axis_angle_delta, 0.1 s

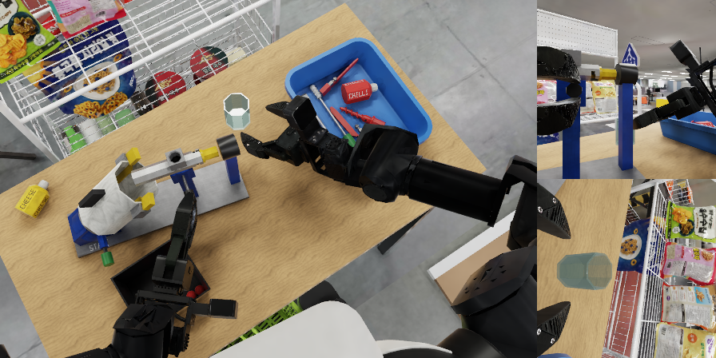R 565 -255 64, 85 22 -48, 25 -97 0, 79. L 458 -41 157, 72 -70 0, 0 0 -100, 18. Camera 137 6 1077, 28 -19 -94, -57 -82 0

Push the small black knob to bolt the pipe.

right position: 0.0 0.0 0.0; gripper: 7.9
left position: 0.5 -0.1 0.0; rotation: -0.10 0.70 0.70 0.1; gripper: 0.0
